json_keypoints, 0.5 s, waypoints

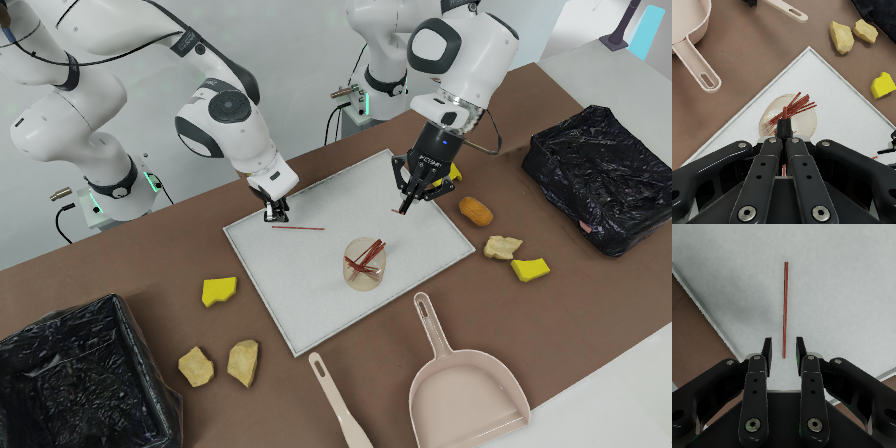R 346 -78 72, 5 17 -98, 87 -48 -3, 27. L 539 101 232, 27 -59 -76, -69 -67 28, 2. Camera 906 -237 961, -46 24 -85, 46 89 0
{"right": {"points": [339.7, -98.4, 190.0, 325.5, -66.6, 72.7, 367.0, -89.5, 71.1]}, "left": {"points": [506.5, 171.4, 323.5, 531.6, 93.5, 235.0, 546.6, 108.2, 229.0]}}

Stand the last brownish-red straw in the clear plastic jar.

{"right": {"points": [329.3, -106.4, 162.1, 319.0, -76.9, 43.9, 359.6, -100.8, 43.7]}, "left": {"points": [525.6, 85.7, 327.0, 554.9, -4.2, 252.5, 573.1, 4.1, 252.3]}}
